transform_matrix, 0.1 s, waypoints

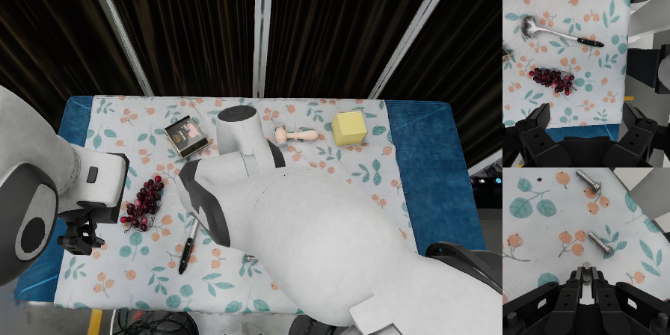R 370 -1 68, -41 -10 -91, -71 65 25, 9. L 325 251 308, -3 1 -100, -100 0 3, 85. Camera 192 -3 869, 38 1 -92, 4 -100 1
right matrix: -0.570 -0.715 -0.405 0.370 -0.751 0.653 -0.096 -0.001 0.334 0.249 -0.909 0.068; gripper: 0.009
left matrix: 0.000 -1.000 -0.026 0.325 -1.000 0.000 0.011 0.251 -0.011 0.026 -1.000 0.308; gripper: 0.085

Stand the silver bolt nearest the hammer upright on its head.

right matrix: -0.599 -0.646 -0.474 0.373 -0.655 0.736 -0.175 0.002 0.461 0.205 -0.863 0.066; gripper: 0.000
